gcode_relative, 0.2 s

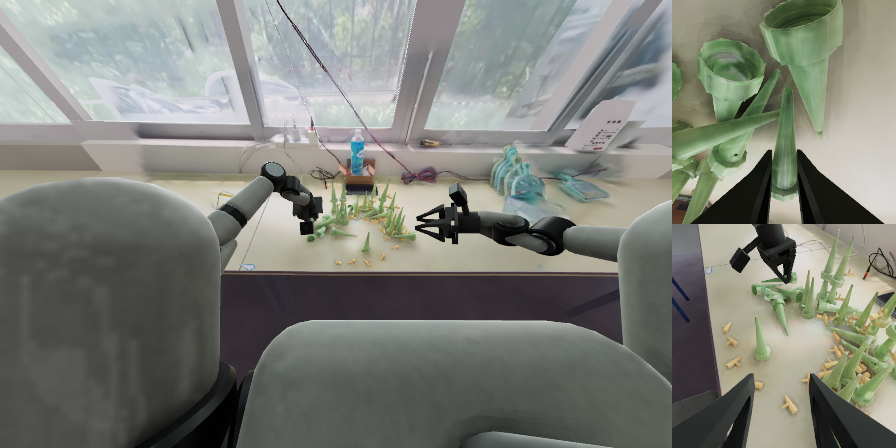R 445 -184 150, 35 86 -38, 93 -37 0, 39. L 583 145 34, 27 -10 -96, -3 99 -11, 17. Base. Camera 66 57 531, 70 0 -71, 0 -100 0

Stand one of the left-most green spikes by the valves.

T1 G91 G1 X0.0 Y0.0 Z0.0 A0.0 B0.0 C0.0 S40.2
T2 G91 G1 X0.5 Y1.1 Z12.1 A-0.1 B-0.2 C0.0 S12.5
